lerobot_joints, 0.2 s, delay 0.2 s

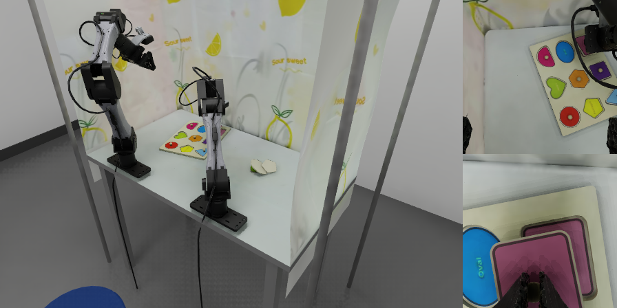R joints 43 140 120 -47 8 38, 433 138 54, 39 16 -91, 8 -99 -14, 10. L joints 39 68 98 -89 28 37, 217 307 357, 65 -7 -76, -10 -99 0, 94. Camera -633 -763 787, 67 51 -54, 60 -80 0
{"right_j1.pos": 42.7, "right_j2.pos": 139.5, "right_j3.pos": 120.3, "right_j4.pos": -46.9, "right_j5.pos": 8.4, "right_j6.pos": 37.7, "right_grip.pos": 11, "left_j1.pos": 39.0, "left_j2.pos": 67.6, "left_j3.pos": 97.9, "left_j4.pos": -88.7, "left_j5.pos": 27.8, "left_j6.pos": 36.6, "left_grip.pos": 99}

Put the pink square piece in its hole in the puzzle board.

{"right_j1.pos": 43.3, "right_j2.pos": 141.8, "right_j3.pos": 122.1, "right_j4.pos": -47.7, "right_j5.pos": 12.1, "right_j6.pos": 40.2, "right_grip.pos": 0, "left_j1.pos": 39.0, "left_j2.pos": 67.6, "left_j3.pos": 97.9, "left_j4.pos": -88.7, "left_j5.pos": 27.8, "left_j6.pos": 36.6, "left_grip.pos": 100}
